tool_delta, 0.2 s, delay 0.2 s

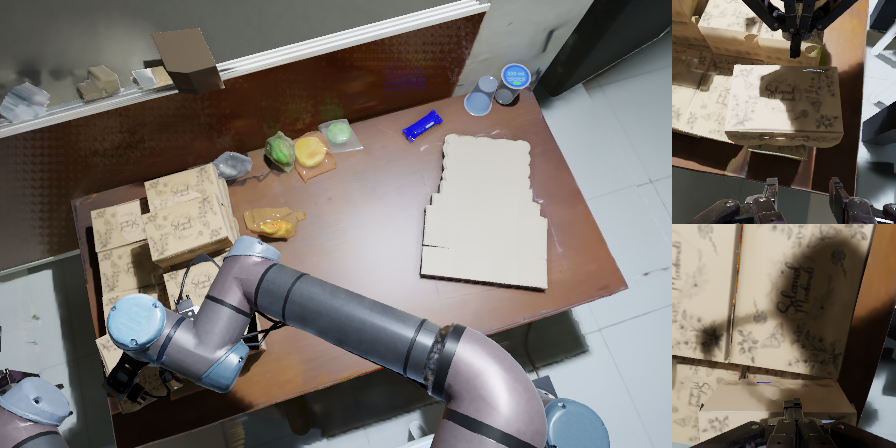R -333 979 42, -21 97 -10, 45 0 -89, 0. L -491 930 -44, 26 95 14, 46 0 -89, 45. Camera 1146, 0 95 30, 100 0 0

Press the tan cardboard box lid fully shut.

R488497496500500500500 L497504462501500498519
